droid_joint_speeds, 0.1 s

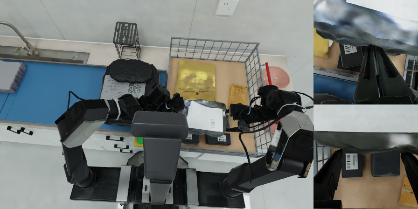R joints -12 87 -71 68 37 -101, 225 -275 211, 6 58 -81, 100 -5 4, 68. L joints -58 106 -77 11 -10 20, 235 -69 216, 14 -72 -68, -98 -20 1, 0. Camera -41 2 936, 41 3 -91, 6 -100 0

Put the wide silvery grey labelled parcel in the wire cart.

[-0.74, 0.32, 0.54, -0.25, -0.08, -0.92, 0.37, -0.22, 0.51, 0.05, -0.61, 0.17, -0.12, 1.00]
